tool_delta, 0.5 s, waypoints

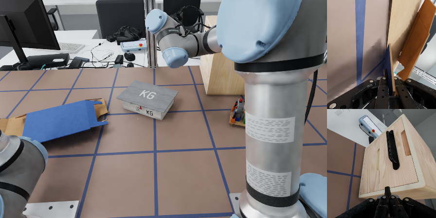R 150 360 849, 58 55 60, 70 -71 -2, 0. L -552 605 489, 42 41 81, -23 -81 53, 4. Camera 644, 0 65 76, 100 1 0

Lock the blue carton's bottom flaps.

R494393382553529473501 L507528493543498462496
